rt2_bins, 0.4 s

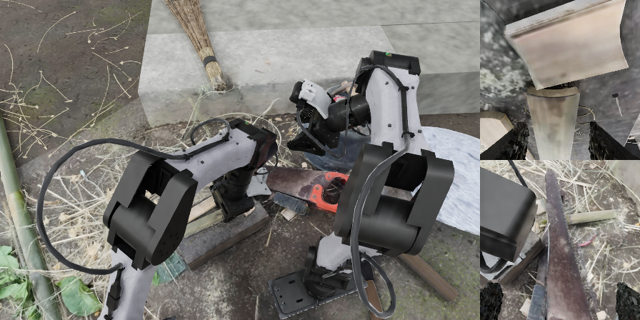R 271 -250 262, 41 57 -71, 80 -60 -2, 77. L 219 -61 93, -5 27 -96, -99 -14 1, 43. Camera -100 7 795, 53 -18 -83, -32 -95 0

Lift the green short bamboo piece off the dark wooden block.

0 128 128 128 128 128 128 44 128 129 128 128 128 128 141
